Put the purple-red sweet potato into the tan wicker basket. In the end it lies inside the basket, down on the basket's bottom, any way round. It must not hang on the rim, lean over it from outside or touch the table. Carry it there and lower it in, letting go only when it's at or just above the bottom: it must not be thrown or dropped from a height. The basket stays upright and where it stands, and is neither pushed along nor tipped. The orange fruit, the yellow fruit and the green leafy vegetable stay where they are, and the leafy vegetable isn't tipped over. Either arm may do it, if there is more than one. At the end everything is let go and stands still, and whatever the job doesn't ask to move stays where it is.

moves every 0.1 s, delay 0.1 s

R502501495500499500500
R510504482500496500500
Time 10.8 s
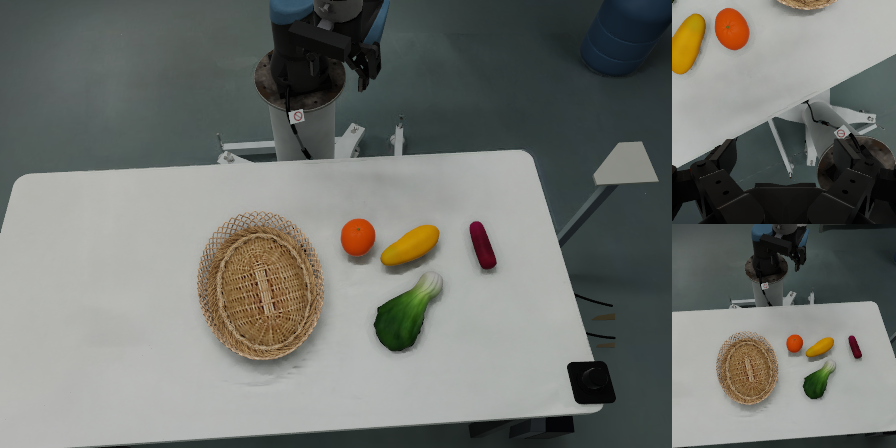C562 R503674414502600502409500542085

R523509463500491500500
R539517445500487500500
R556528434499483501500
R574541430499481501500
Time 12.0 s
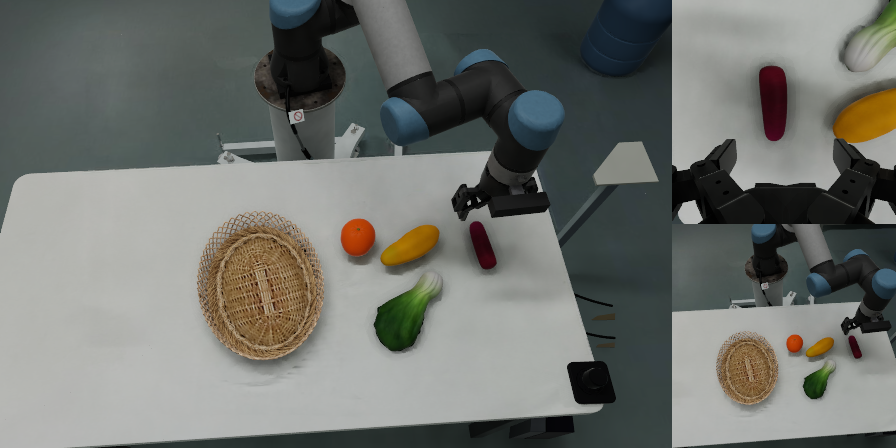C562 R578722370500600500401500487085

R505506502
R500502501
R501502502
R501502502
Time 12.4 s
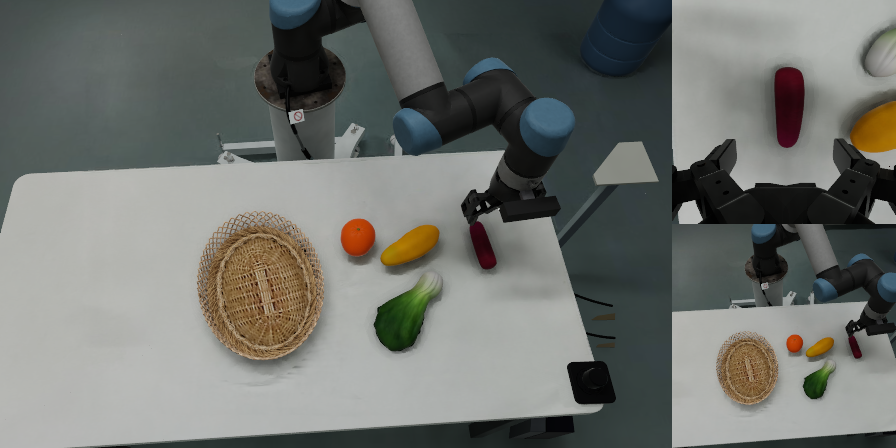C562 R579723370500600500401500486085

hold
hold
hold
R499520494
R498555483500501500500
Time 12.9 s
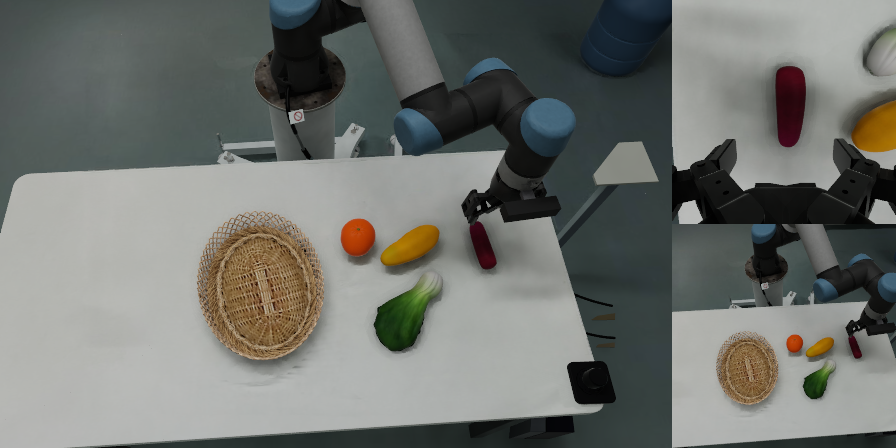C562 R579724370500600500401500486085

R497570480
R497548487
R498516497
R498501500
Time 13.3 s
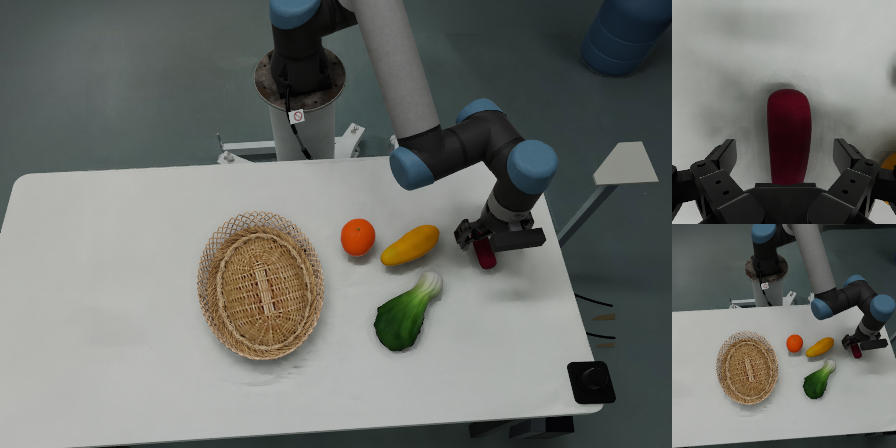C562 R579742365500600500401500487085

hold
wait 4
R500500500500501500460
R500500500500501500460
R500500500500501500460
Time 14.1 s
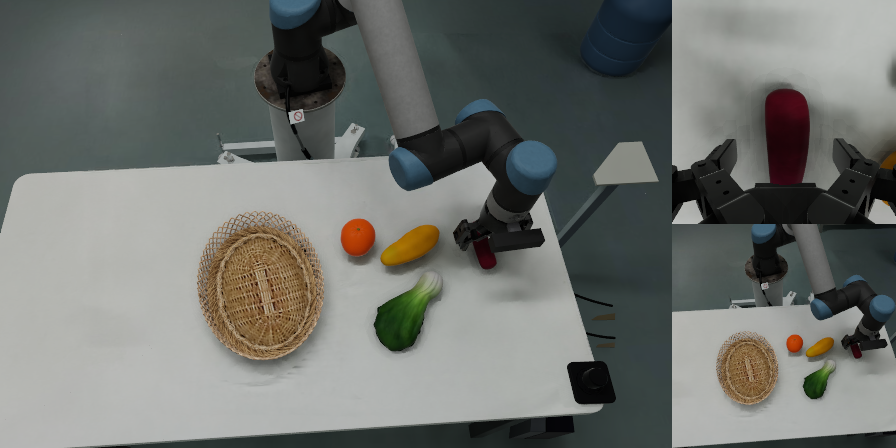C562 R578742365500600500401500487069

R500500500500500500460
R500500500500500500460
R500500500500500500460
R500500500500500500465
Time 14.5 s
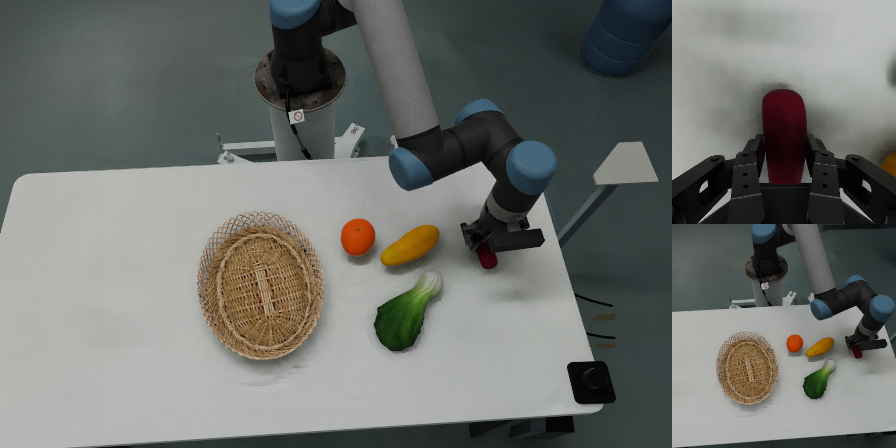C562 R578742365500600500401500487035

R500500500500500500465
R500500500500500500465
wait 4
R498490500
R496481499
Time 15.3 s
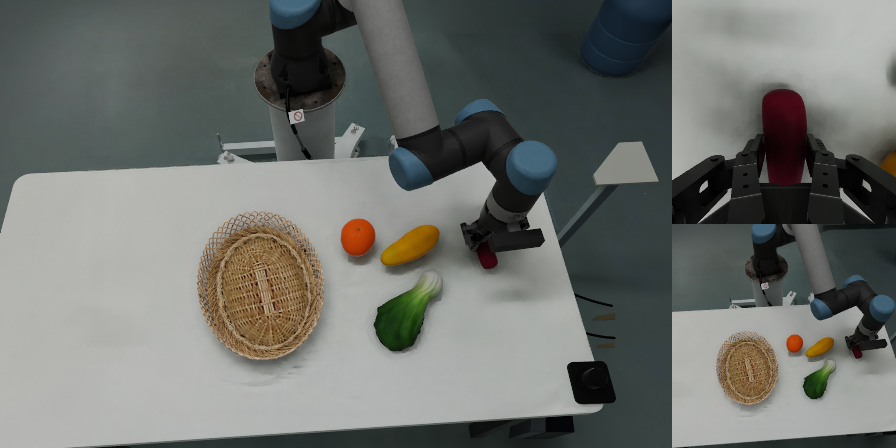C562 R578742365500600500401500487035

R487465497
R480457493
R470452491
R466455490
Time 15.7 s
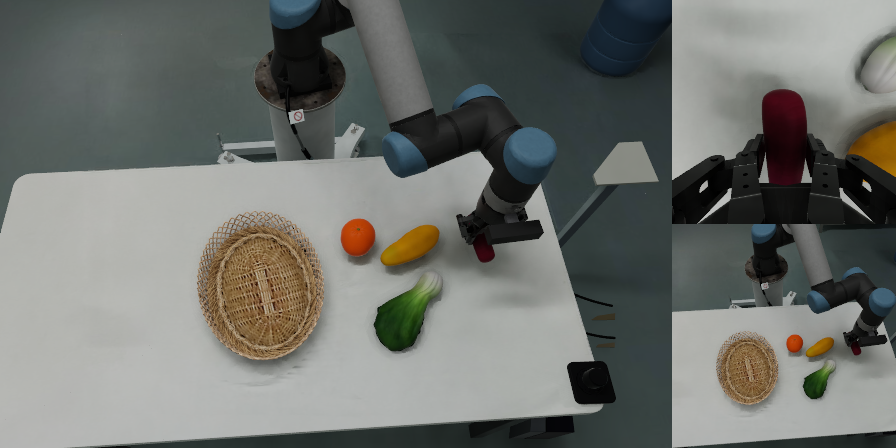C562 R572729364499600501401499487035

R461459489
R459462489
R464469490
R470474492
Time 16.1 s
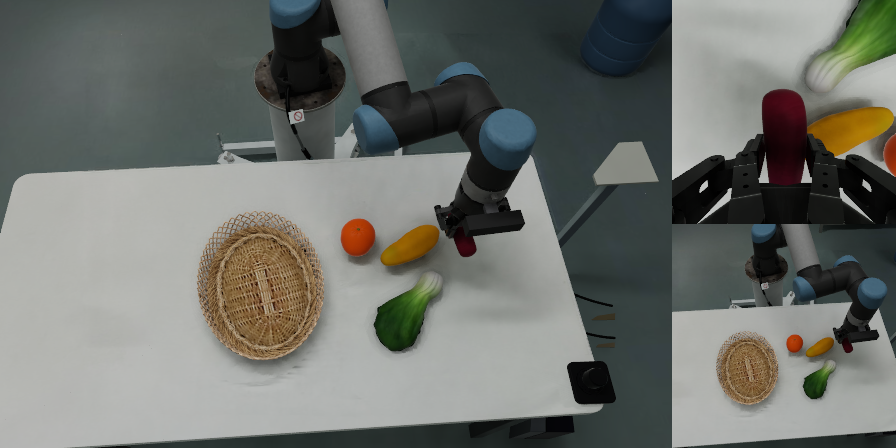C562 R558716360500600500401500487035

R483486496
R492492498
R500497499
R501497499
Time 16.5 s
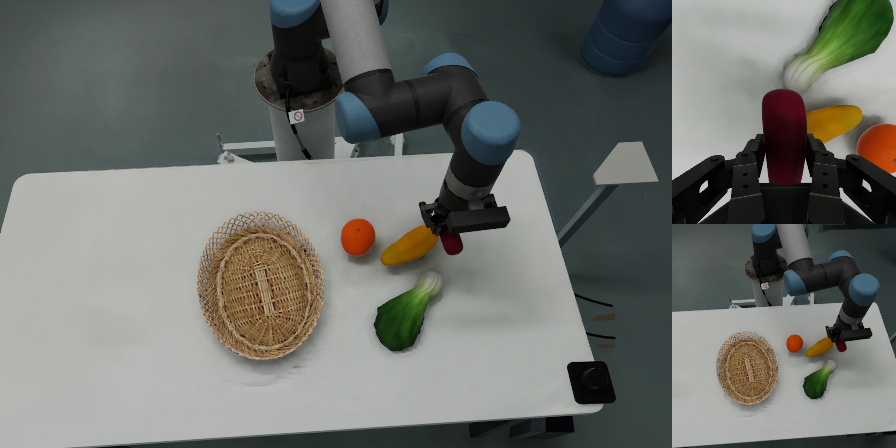C562 R553713360500600500401500487035

R501497499
R500498499
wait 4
R490500494
R462501480
R423502464
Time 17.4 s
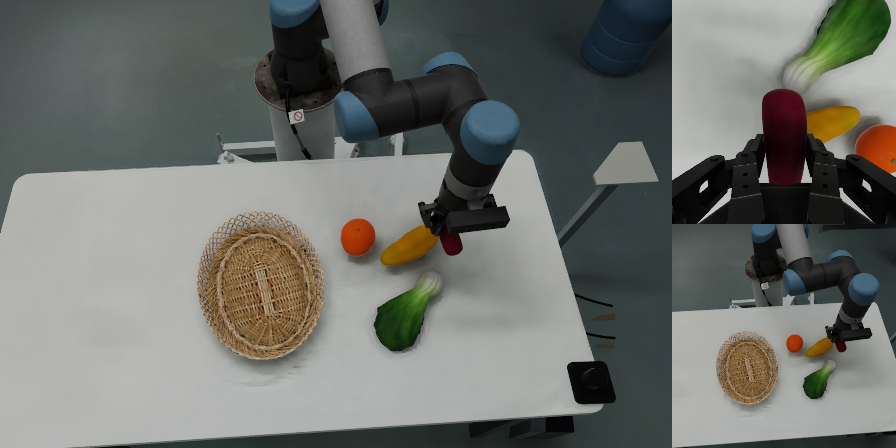C562 R546712355500600500401500487035

R386503454
R361505457
R352506467
R359506481
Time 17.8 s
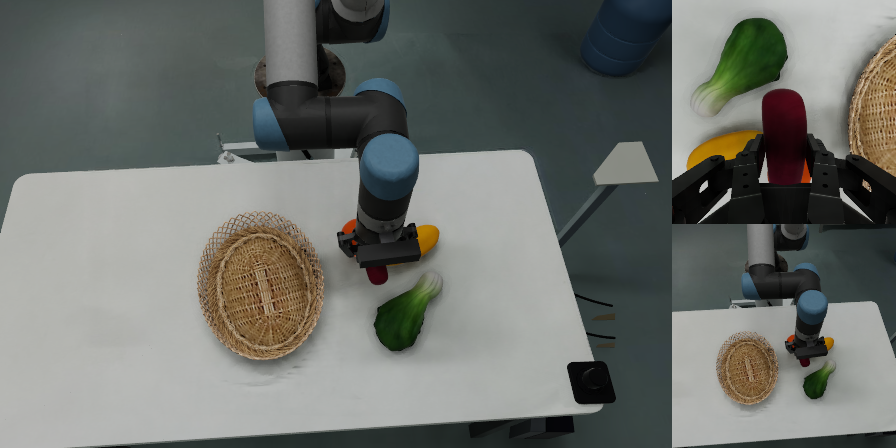C562 R504713342500600500401500487035

R383505493
R422505500
R464504503
R491503502
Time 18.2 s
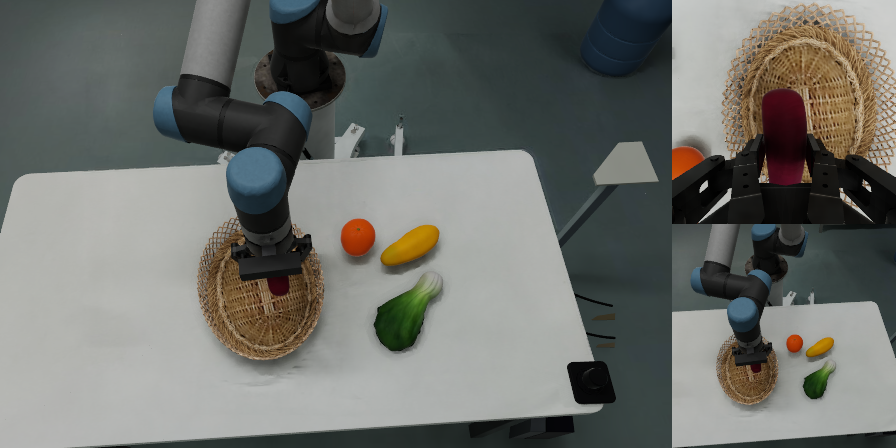C562 R472713341500600500401500487035

R500503502
R500503502
R500503502
R500503502
R500502501
hold
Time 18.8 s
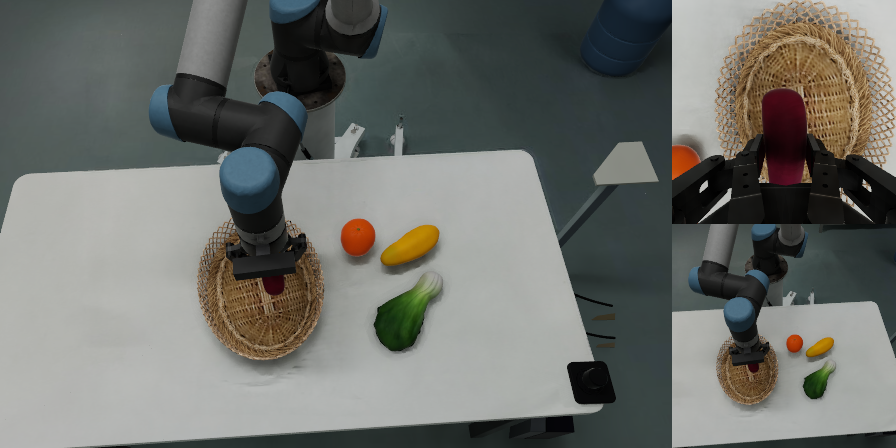C562 R472714341500600500401500487035

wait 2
R495516497
R485549493
R476578492
R478574496
R488541499
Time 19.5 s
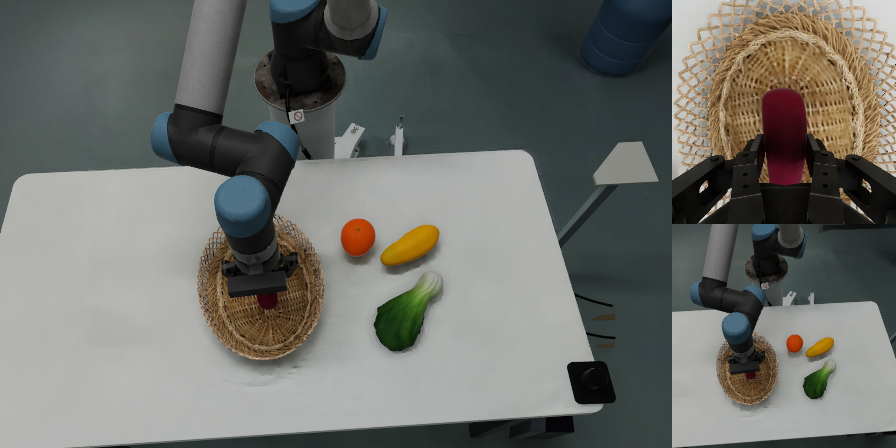C562 R465735339500600500401500487035

R497512500
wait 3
R500501500
R500502500
R500503500
R500503500
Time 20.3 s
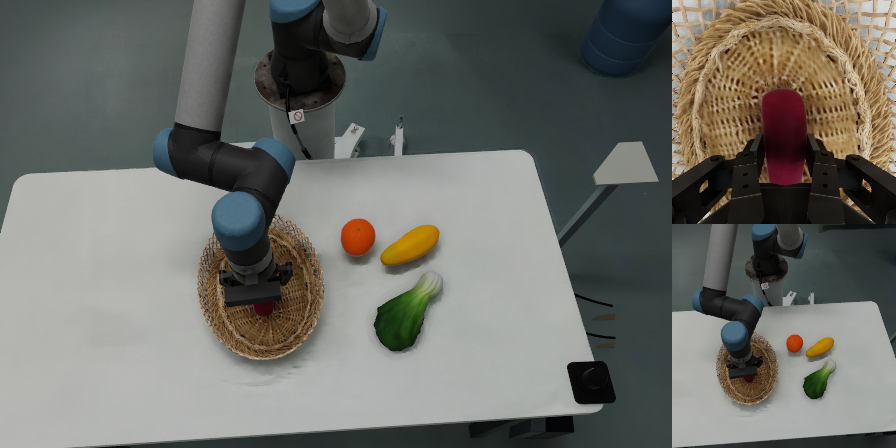C562 R465738339500600500401500487035

R500503500
R500504500
R500503500
R500503501
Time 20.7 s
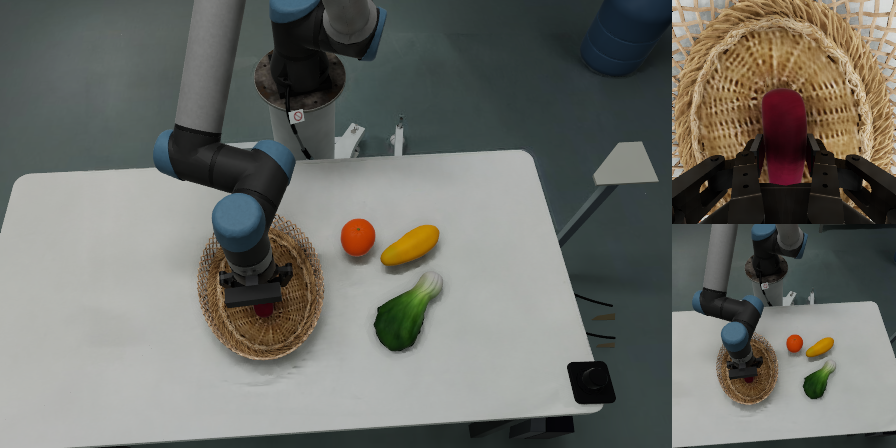C562 R464739339500600500401500487035

R501502501
R501502501
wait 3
R500501500500499500540
R500500500500499500540
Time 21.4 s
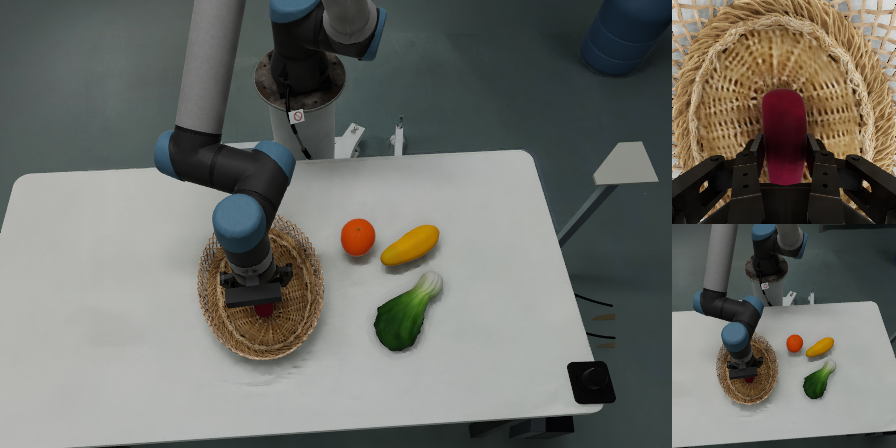C562 R465740339500600500401500487035

R500500500500499500540
R500499500500500500540
R500493500500500500530
R500487500500500500518
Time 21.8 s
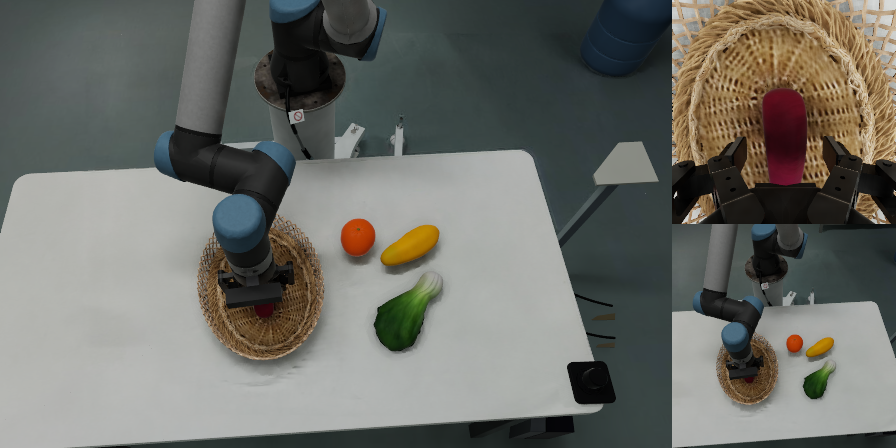C562 R465740340500600500401500487079

R500469500500500500506
R500454499
R500438498
R499433497
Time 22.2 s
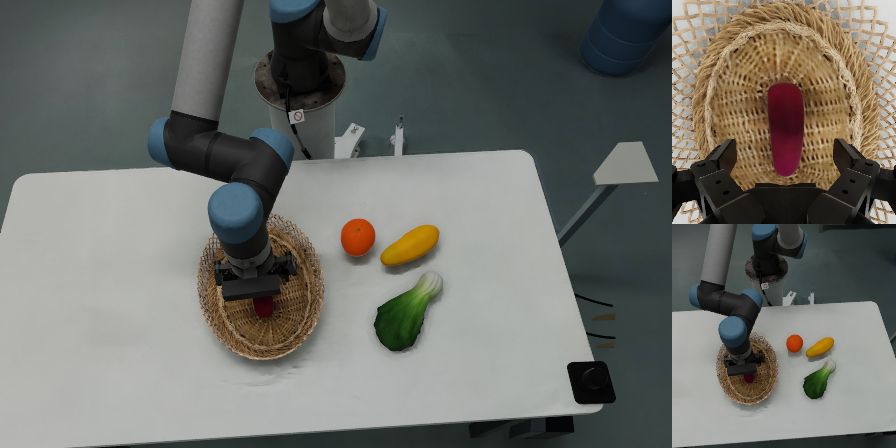C562 R465727340500600501401500487085

R499442497
R500454498
R500476498
R500487498
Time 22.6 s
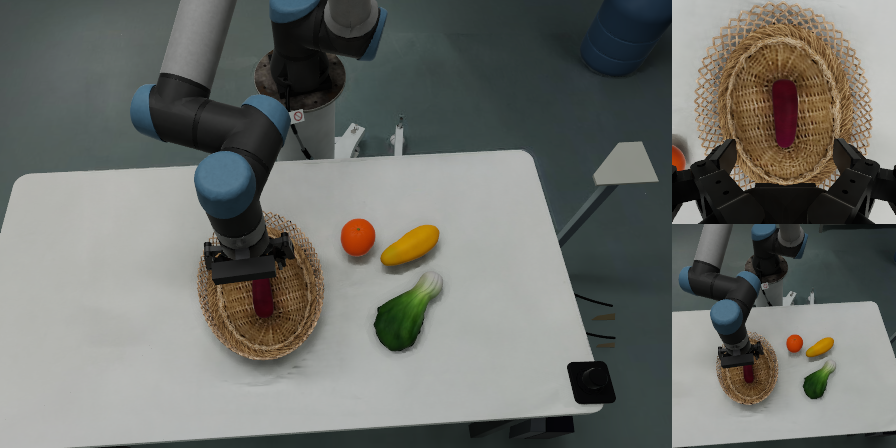C562 R465711340500600501401500487085

R499496498
R499496498
R500496498
R500497499
R500498500
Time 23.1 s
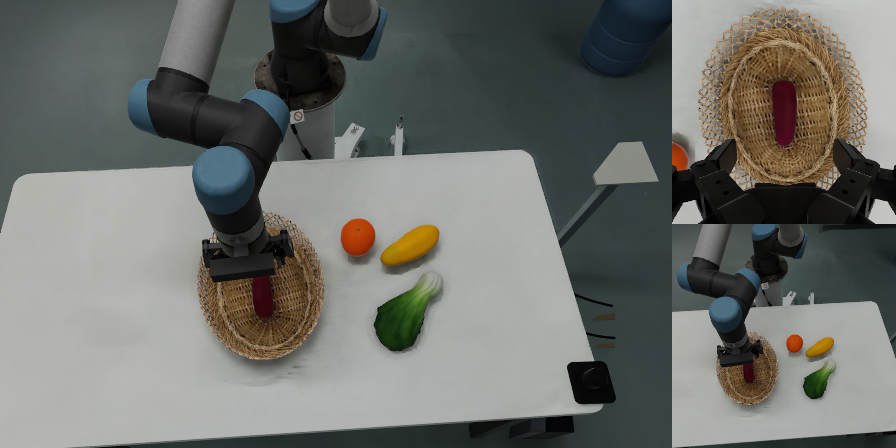C562 R465710339500600500401500487085

hold
hold
hold
hold
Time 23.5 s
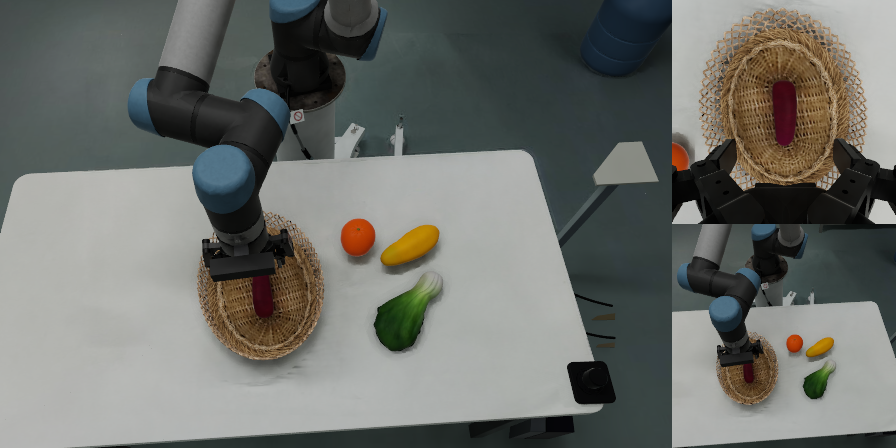C562 R465710339500600500401500487085

hold
hold
hold
hold
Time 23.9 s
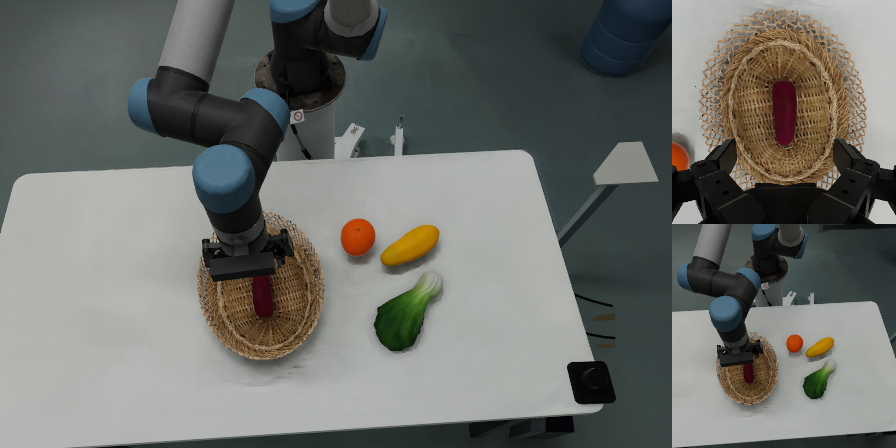C562 R465710339500600500401500487085

hold
hold
hold
hold
